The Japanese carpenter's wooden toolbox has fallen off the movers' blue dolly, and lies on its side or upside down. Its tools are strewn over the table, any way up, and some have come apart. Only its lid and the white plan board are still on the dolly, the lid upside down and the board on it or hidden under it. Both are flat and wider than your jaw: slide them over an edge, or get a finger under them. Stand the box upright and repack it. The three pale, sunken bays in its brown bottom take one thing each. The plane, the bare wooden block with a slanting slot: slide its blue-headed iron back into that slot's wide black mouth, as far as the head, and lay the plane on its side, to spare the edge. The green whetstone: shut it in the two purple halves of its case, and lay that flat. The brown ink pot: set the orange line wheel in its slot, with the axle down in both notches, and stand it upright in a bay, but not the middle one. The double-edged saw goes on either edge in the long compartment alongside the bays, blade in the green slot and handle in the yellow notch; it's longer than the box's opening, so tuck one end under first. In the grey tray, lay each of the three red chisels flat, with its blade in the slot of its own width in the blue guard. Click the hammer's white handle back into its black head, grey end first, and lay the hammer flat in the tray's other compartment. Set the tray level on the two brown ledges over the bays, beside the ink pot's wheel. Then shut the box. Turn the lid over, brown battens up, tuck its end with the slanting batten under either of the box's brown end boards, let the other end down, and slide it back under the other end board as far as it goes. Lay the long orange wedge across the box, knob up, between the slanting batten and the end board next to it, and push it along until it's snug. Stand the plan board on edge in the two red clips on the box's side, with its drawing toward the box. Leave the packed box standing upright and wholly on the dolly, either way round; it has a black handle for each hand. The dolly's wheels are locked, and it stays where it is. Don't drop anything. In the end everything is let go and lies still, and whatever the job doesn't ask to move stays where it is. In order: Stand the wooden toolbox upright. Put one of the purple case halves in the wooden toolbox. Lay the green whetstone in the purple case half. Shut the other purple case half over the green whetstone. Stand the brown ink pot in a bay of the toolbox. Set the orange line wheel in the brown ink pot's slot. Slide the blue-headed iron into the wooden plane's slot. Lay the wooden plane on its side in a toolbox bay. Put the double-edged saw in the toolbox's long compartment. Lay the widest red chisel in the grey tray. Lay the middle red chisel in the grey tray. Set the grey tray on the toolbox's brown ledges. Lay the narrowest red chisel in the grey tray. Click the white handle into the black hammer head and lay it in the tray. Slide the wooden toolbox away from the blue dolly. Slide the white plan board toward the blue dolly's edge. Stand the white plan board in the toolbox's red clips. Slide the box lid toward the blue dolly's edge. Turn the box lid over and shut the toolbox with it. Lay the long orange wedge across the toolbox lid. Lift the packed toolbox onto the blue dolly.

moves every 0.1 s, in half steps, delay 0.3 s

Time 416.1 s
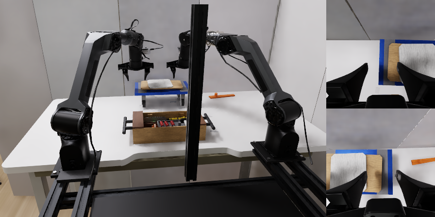C524 R519588543492589544599502513075 L463589536493589545599500515075

R504506507
R502506503
hold
hold
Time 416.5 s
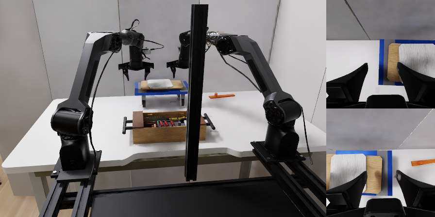C524 R519588544492589545599502514075 L463589536493589544599501515075

hold
hold
R497520495 L503518501503500501500
R495532491500502500500 L504532502
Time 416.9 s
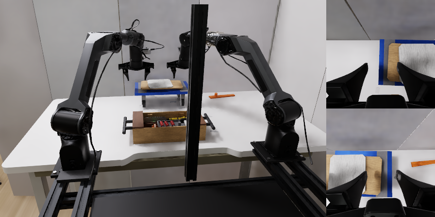C524 R519588545492589546599502514075 L463589536492589544599501515075

R496530493 L505530504
R496522498 L506528506
R493516500 L506524506
R492512498 L505520504
R492510498 L506516503
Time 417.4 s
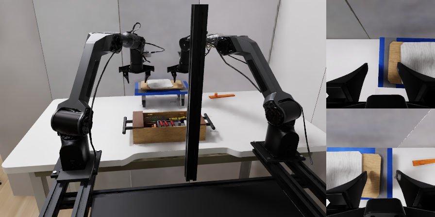C524 R520594544493589545599500514075 L463593536491589544599502515075

R491508496 L506514503
R485506495 L512510505
R480506493 L516506504
R476506491 L519504505
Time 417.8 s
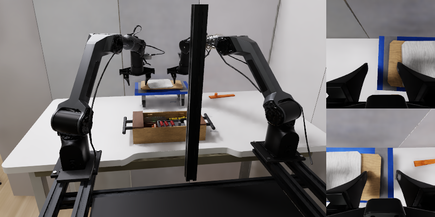C524 R520595544493588546599501514075 L463595536491589545599502515075

R473506490 L521504504
R478506490 L517504502
R487506489 L510504501
R487506489 L512504500
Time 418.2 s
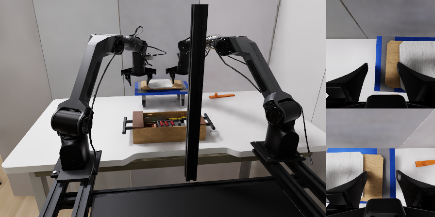C524 R518595544492588547599501514075 L465596537492589545599501515075

R487506489 L509504499
R487506489 L511504498
R487506489 L511504498
R488506491 L511504498
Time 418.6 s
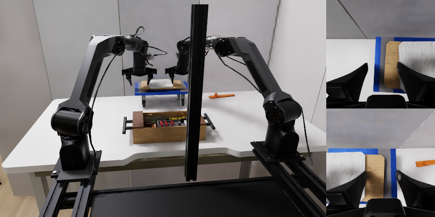C524 R517595544493588547599501513075 L466596537491589545599502516075

R488506491 L509504499
R489506493 L509504499
R489504493 L509504499
R489504493 L509504499
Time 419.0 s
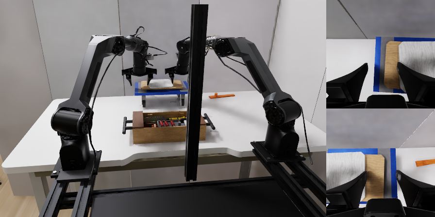C524 R517595544494588547599501512075 L466596537491589545599502516075

R490504494 L507504500
R493504495 L507502500
R493504495 L507502500
R493504495 L507502500
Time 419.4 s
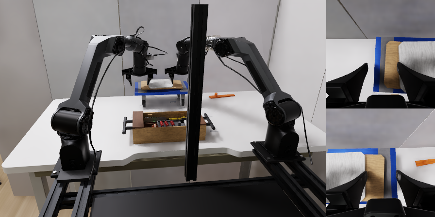C524 R517595544494588547599501512075 L466596537491589545599502516075

R493504495 L507502500
R493504495 L507502500
R492504486 L508502493499504498500
R492504479498500501500 L508502486
R493504465 L509504472
R494506455 L510504462499504498500
R493506465 L509504467
R493504467498500501500 L510504469
R493504467 L510504469498504501500
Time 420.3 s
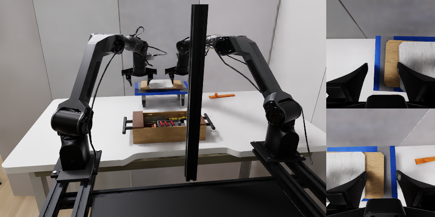C524 R518595542495588547599500511075 L466596535492588546599501515075

R494506466 L510504466
R494506469 L510502469
R492504479 L509504476
R493504481 L510504478497504499500
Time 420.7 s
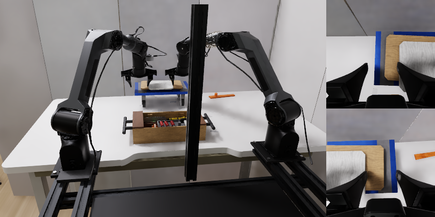C524 R518595537496588546600500509075 L466596532492588547599501514075

R492504479 L509504476497506499500
R493504476499498503500 L510504473496506500500
R493504476 L510504473
R492504482 L510502478
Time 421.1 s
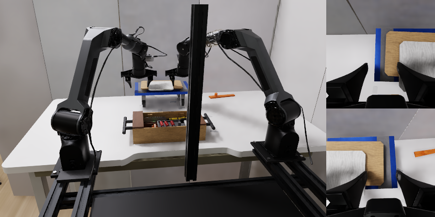C524 R518595534496588546600500509075 L466596529493588547599501513075

R491504489 L511504482
R491504492 L510502485
R492504493 L509502488
R492504493 L509504488
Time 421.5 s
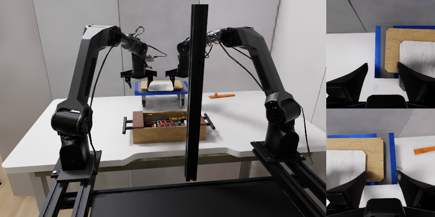C524 R519595532496589546600500508075 L467596527493588547599501513075

R492504493 L509502488
R492504493 L509502488
R492504493 L509502488
R506502494 L488498486498502501460
R521500497501498502500 L468490484498502501460
R537482500 L453460483499500498471
R553464504 L443428485498496497490
R568454493498502497500 L460418486506488483500
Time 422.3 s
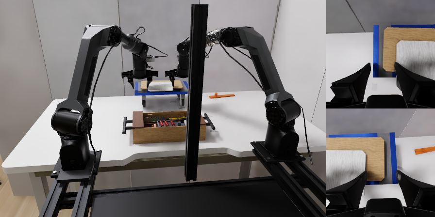C524 R518595531495588546600501510075 L468596526495588547599500511051

R576444484499502498500 L483422482511484471500
R580456467499498498500 L499432482515482461500
R583472456499496498500 L507440484517480458500
R580484451502496499500 L510438485517480458500
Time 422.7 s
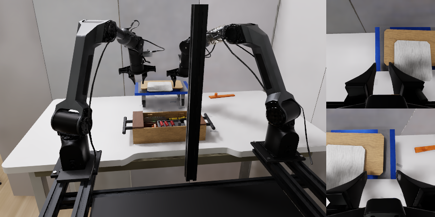C524 R520593527493590544599502513075 L467588524500588548599494510032

R578488450503496501500 L513436486517478458500
R574486452503494501500 L511436487517476458500
R574486452503494501500 L511438487517474458500
R574486452504494502500 L514448488517474458500
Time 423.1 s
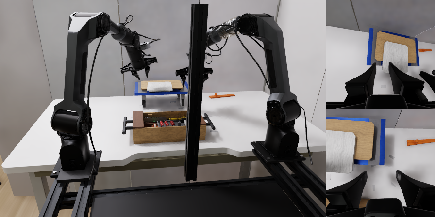C524 R530591517493591540599500517075 L473581520516582555594470517032

R573486451504494502500 L514456488517474458500
R573488451503494501500 L514476488516472460500
R572488449503496501500 L512492489516470460500
R572490449503496501500 L514512488515470459500
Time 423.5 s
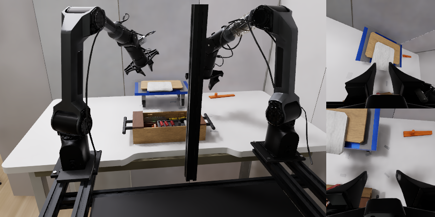C524 R540591506491592538597500523075 L479575516527572564582448524032

R571492447503496501500 L512524489516472460500
R571492447503494501500 L511532491516474460500
R570492445503494501500 L512538493515476459500
R570492445503494501500 L514544492512480456500
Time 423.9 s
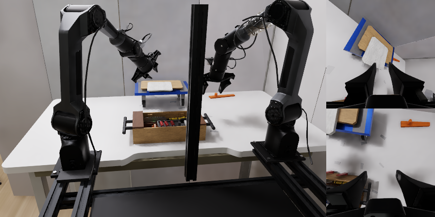C524 R549592495490593535596500528075 L485577513532561573563429531032

R567494447503496501500 L514542492511486459500
R550492466503498501500 L505524497510490469500
R546494471502498499500 L502516499508494474500
R544494472 L500514500508496477500
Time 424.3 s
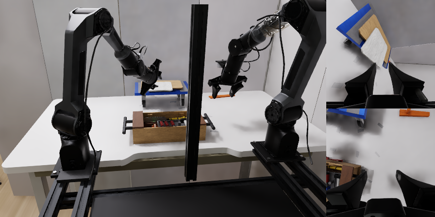C524 R558592484488594533594501533075 L490586510536548580540415533032

R545496469502500499500 L500516500506496478500
R539496475 L497512499504496484500
R533496481500502500500 L491512505505496488500
R529496486 L488510511505498493500
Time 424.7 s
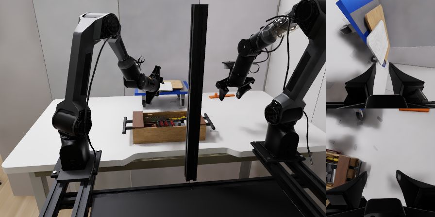C524 R563592478486594532593501536075 L494591508540539583525408531032

R528496488502502499500 L486512512504498495500
R526496489 L485512513502498496500
R526496489 L483508514502498496500
R526496489502504499500 L482508517502496496500
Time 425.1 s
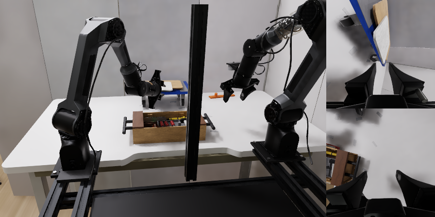C524 R566592475486594531593502538075 L496595508542534584517406530032

R524494490 L482504517
R522494494 L482498517
R520496498 L481490516
R518496499 L481488516
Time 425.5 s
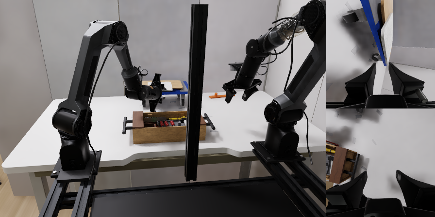C524 R568592473485594531592502539075 L496598508543534584515406530032

R516496500 L481486516
R516496500 L481488516
R516496500 L485488513
R512496500 L491490508
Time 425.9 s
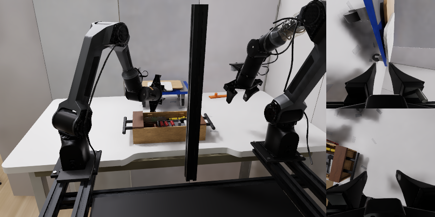C524 R568592472485594530592502539075 L496599508543533584515406530032

R507498500 L496492505
R504500500 L498494501
L500494500
hold
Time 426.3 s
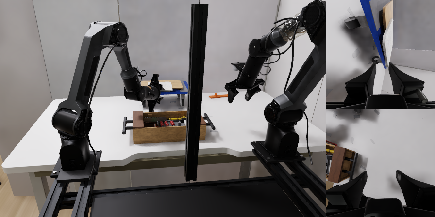C524 R570591472486594532593501537075 L494598510542533585514406530032

hold
hold
hold
hold
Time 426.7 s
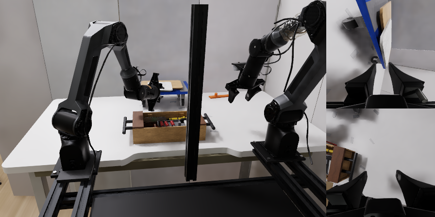C524 R570591472486594532593501537075 L494597510542532585514405529032

hold
L496502505499504498500
L492502509
L491502517
L494504522
L498506524
L499512526
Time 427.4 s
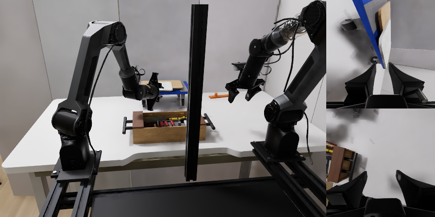C524 R570591472486594532593501537075 L493597511543531585515405528032

L498516524
L498516524
L498516517
L498516513
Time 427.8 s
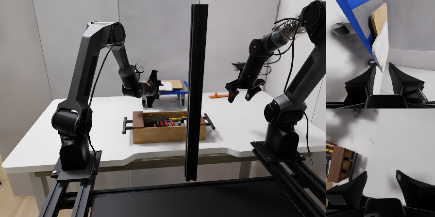C524 R570591472486594532593501537075 L493595515544530585514405526032

L499516505
L498516501
L498516501
L498516501
